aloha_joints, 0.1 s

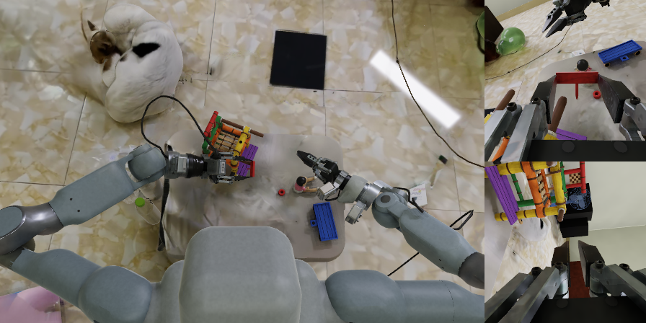R joints -9 2 -66 112 -31 19 35, 424 -183 206, 61 78 -8, 11 1 99, 12. L joints -2 -26 56 -113 -42 -5 32, 380 -32 207, 8 -92 -37, -95 5 -32, 45. Camera -4 -2 1285, 35 -1 -94, -1 -100 0
[-0.031, -0.462, 0.973, -1.978, -0.740, -0.084, 0.566, 0.44, -0.158, 0.035, -1.149, 1.957, -0.540, 0.329, 0.606, 0.12]

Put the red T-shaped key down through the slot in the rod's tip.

[0.071, -0.378, 0.924, -2.037, -0.885, -0.136, 0.384, 0.34, -0.126, 0.073, -1.119, 2.083, -0.424, 0.257, 0.498, 0.18]
